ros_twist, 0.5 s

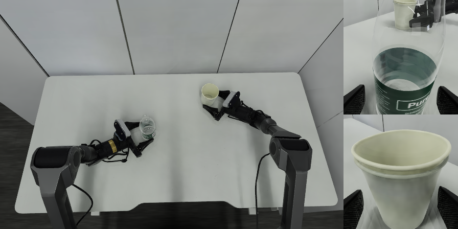R 559 -145 31, 55 81 -22, 83 -56 -1, 80. L 401 132 46, 51 -81 -30, -84 -54 3, 80. Camera 73 31 918, 42 -1 -91, 0 -100 1

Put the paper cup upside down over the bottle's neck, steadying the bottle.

right_twist: {linear: {x: 0.006, y: 0.012, z: -0.005}, angular: {x: 0.00, y: 0.00, z: 0.00}}
right_gripper: {position: 0.070}
left_twist: {linear: {x: 0.007, y: -0.010, z: -0.006}, angular: {x: -0.01, y: -0.01, z: 0.00}}
left_gripper: {position: 0.070}
